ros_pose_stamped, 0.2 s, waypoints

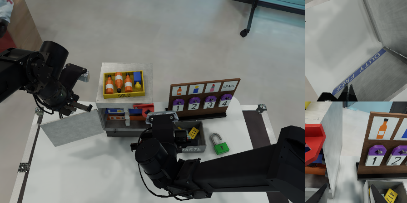R 323 -58 160, 93 -5 -36, -2 -99 10, 45. L 370 200 182, 22 -9 -97, -41 -91 0, 0. Camera -28 -5 780, 57 -3 -82, -4 -100 1
right_pose: {position: {x: 0.3225, y: -0.0576, z: 0.1600}, orientation: {x: 0.825, y: 0.022, z: 0.562, w: 0.048}}
right_gripper: {position: 0.0454}
left_pose: {position: {x: 0.3699, y: 0.1997, z: 0.1822}, orientation: {x: 0.971, y: -0.207, z: 0.116, w: 0.023}}
left_gripper: {position: 0.0000}

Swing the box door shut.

right_pose: {position: {x: 0.2965, y: -0.0300, z: 0.1877}, orientation: {x: 0.813, y: 0.019, z: 0.574, w: 0.094}}
right_gripper: {position: 0.0459}
left_pose: {position: {x: 0.3699, y: 0.1997, z: 0.1822}, orientation: {x: 0.971, y: -0.208, z: 0.116, w: 0.023}}
